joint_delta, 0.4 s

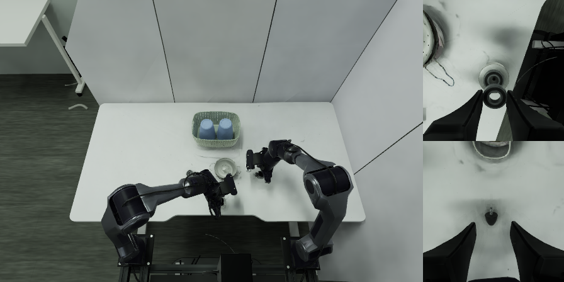R joints 17 109 -58 10 42 -79, 306 -178 40, -1 15 -99, 100 -2 -1, 45. L joints -60 104 -60 -5 44 21, 173 7 71, 2 -13 -99, -97 -25 1, 31. Camera -84 10 1015, 48 2 -88, 2 -100 -1

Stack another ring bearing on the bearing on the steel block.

R511523515507459517501 L496519497499472498469
